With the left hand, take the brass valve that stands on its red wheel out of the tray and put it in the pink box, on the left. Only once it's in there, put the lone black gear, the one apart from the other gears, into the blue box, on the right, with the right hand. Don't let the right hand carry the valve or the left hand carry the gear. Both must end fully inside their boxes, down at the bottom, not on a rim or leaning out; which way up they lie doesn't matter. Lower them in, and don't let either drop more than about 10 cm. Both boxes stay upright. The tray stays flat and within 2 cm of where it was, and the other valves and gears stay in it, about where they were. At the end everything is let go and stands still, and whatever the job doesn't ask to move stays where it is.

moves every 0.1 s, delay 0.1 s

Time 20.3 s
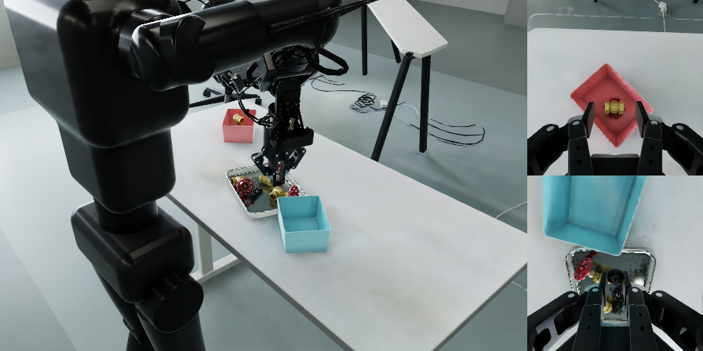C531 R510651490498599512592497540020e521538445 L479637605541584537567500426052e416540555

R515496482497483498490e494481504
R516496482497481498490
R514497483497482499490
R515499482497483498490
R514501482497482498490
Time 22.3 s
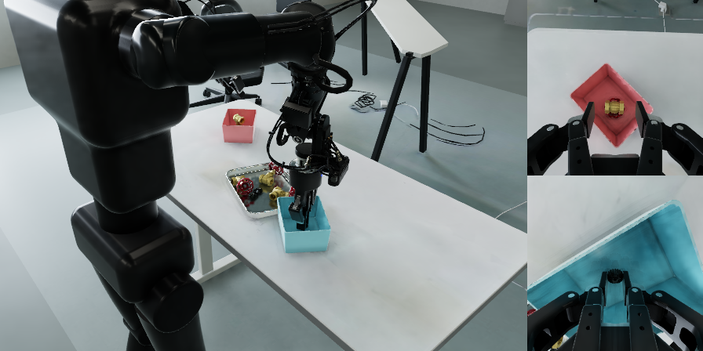C531 R525671473500600500542500591020e520549447 L479637605541584537567500426052e416540555

R498508499
R499507499e502509495
R499504500e503507495
hold
hold
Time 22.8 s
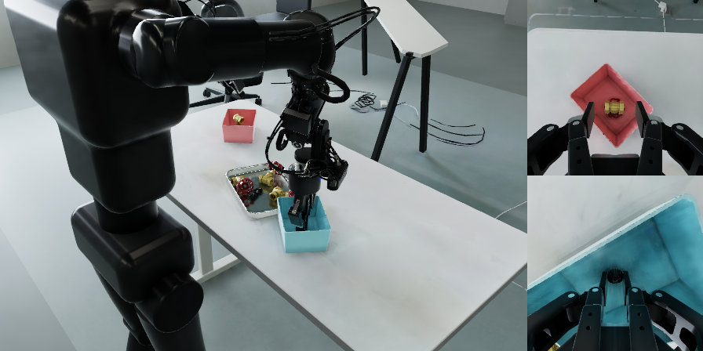C531 R524673473500600501542500591020e520552446 L479637605541584537567500426052e416540555

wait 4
R500500500499500500514
R500500500500500500512
R500500500500499500510
hold
hold
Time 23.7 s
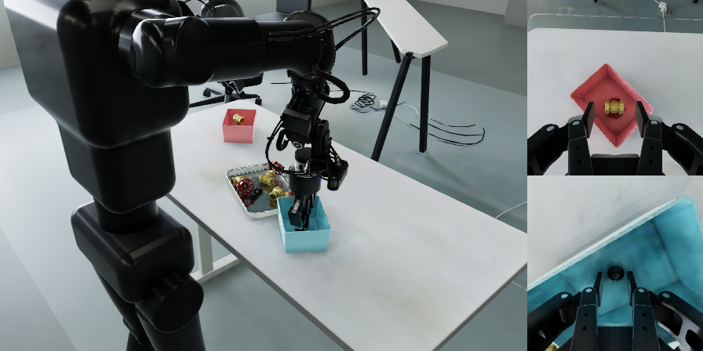C531 R524673473500600500542500591031e520552446 L479637605541584537567500426052e416540555

hold
hold
R500481500
R500461501
R502447502
R502443502
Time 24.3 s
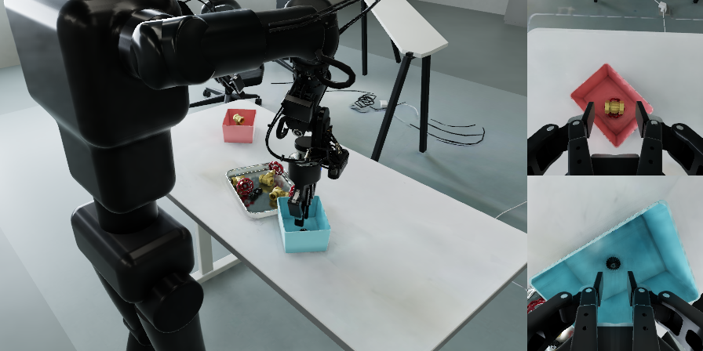C531 R524663472500600499541501591031e521544445 L479637605541584537567500426052e416540555

R502447502
R503451503
R502472502
R502490502
hold
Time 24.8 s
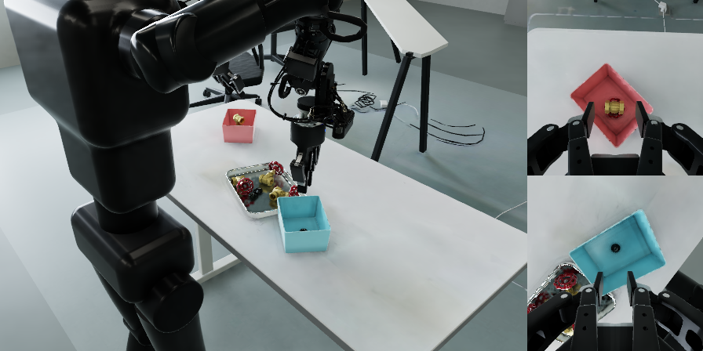C531 R524643473500600500541500591031e521526440 L479637605541584537567500426052e416540555

hold
hold
hold
hold
hold
